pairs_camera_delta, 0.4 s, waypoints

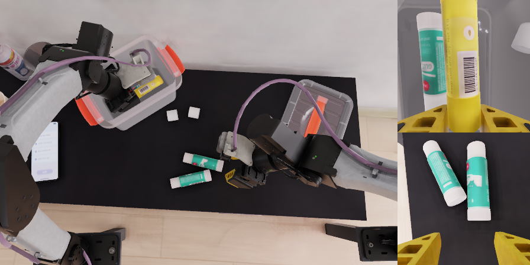R 81 82 698, -61 24 76, 23 -86 46, 46. L -173 -91 744, 31 13 94, 54 79 -29, 23. Camera 771, 0 -23 -97

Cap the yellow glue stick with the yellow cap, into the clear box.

R: position x=-5 y=-7 z=+8 rotation rx=+6.9 ry=-2.2 rz=+2.0 grip=+1 | L: position x=+0 y=+4 z=+34 rotation rx=+0.4 ry=+1.2 rz=-0.7 grip=-23
